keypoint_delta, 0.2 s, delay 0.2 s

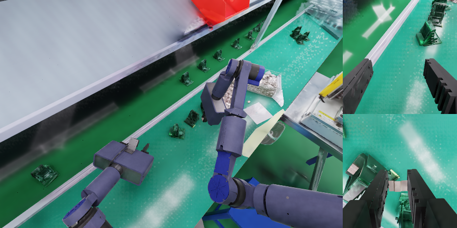R 185 597 404, -6 100 0, 13 1 -99, 15. L -78 542 245, 29 56 77, 93 0 -36, 44. Base. Head -8 55. Camera 678, 5 82 58, 100 -6 0

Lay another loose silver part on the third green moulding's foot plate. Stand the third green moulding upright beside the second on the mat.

R449500477497501487487500517 L490497494508500497500501502 B500500502 E500499
